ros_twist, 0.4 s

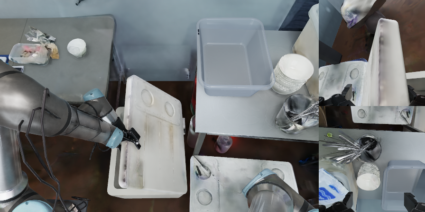R 371 -463 1218, 48 -2 -87, 2 100 -1, 88. L 305 183 718, -52 -46 -72, -7 87 -50, 87. Camera 6 -1 1728, 46 6 -89, 3 -100 -5

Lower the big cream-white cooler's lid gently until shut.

right_twist: {linear: {x: 0.000, y: 0.000, z: 0.000}, angular: {x: 0.00, y: 0.00, z: 0.00}}
right_gripper: {position: 0.088}
left_twist: {linear: {x: -0.001, y: 0.046, z: -0.040}, angular: {x: -0.14, y: -0.06, z: 0.02}}
left_gripper: {position: 0.088}
